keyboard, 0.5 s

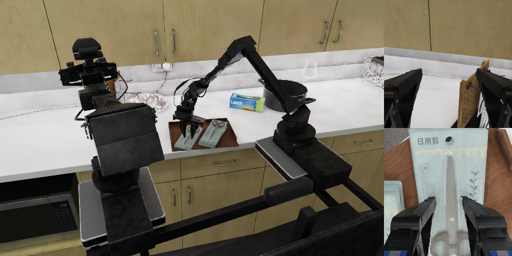R -16 723 1098, -7 99 -7, -93 -4 35, 32. L -326 281 823, -43 -5 90, 90 1 43, 65. Camera 747, 0 53 85, 100 0 0

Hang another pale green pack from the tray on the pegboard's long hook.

R> x13
